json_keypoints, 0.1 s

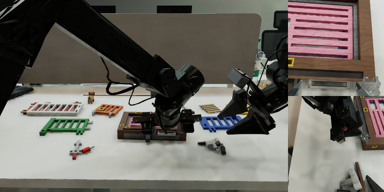R 300 -183 95, 7 82 -57, 100 -9 -1, 90. L 371 -48 37, 66 -5 -75, -3 -100 4, 61. Camera -228 17 343, 95 0 -32, 0 -100 0
{"right": {"points": [292.3, -281.0, 163.9, 245.6, -178.4, 95.4, 354.8, -187.8, 94.7]}, "left": {"points": [292.3, -41.9, 127.3, 370.3, -88.3, 38.9, 372.5, -7.0, 35.6]}}

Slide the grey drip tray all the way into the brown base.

{"right": {"points": [292.5, -281.1, 163.7, 245.8, -178.4, 95.3, 355.0, -187.7, 94.6]}, "left": {"points": [289.3, -39.6, 121.9, 365.8, -83.1, 30.6, 367.8, -1.1, 30.1]}}
